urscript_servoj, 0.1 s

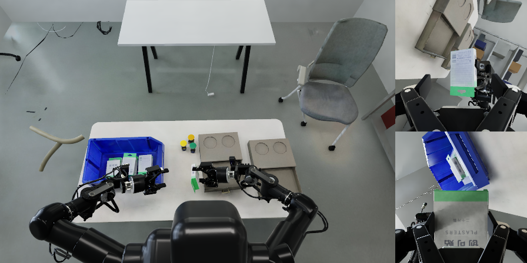R joints 52 -34 18 84 -3 32 -14, 360 1 213, 13 92 -36, -48 -26 -84, 72. L joints -73 64 20 -102 -3 -33 -9, 333 131 252, 31 -87 -38, 48 -20 85, 88. Camera 1 8 1275, 49 -2 -87, -1 -100 1
servoj([0.9056, -0.5860, 0.3214, 1.4584, -0.0574, 0.5507, -0.2529]) # right
rq_move(46) # right
servoj([-1.2751, 1.1152, 0.3490, -1.7858, -0.0442, -0.5793, -0.1588]) # left
rq_move(1) # left

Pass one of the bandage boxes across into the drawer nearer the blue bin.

servoj([0.9670, -0.5830, 0.3009, 1.4171, -0.0887, 0.5591, -0.3265]) # right
rq_move(55) # right
servoj([-1.3442, 1.1296, 0.3484, -1.6974, -0.0311, -0.6395, -0.0465]) # left
